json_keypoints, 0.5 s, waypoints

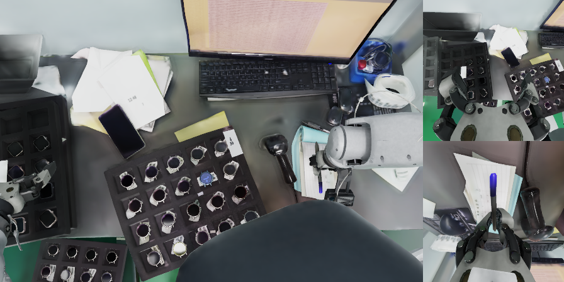R 282 -336 53, 0 0 -100, 35 94 0, 8. L 463 346 323, 79 -22 -57, -26 -96 0, 121. Camera 188 28 1002, 27 -10 -96, -33 -94 0
{"right": {"points": [282.1, -336.5, 172.6, 277.2, -349.5, 52.6, 287.1, -323.0, 52.6]}, "left": {"points": [368.2, 371.5, 391.3, 444.7, 277.7, 322.8, 481.7, 413.4, 322.7]}}

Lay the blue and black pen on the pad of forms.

{"right": {"points": [281.9, -333.9, 150.9, 278.6, -343.1, 30.9, 285.5, -324.3, 30.9]}}
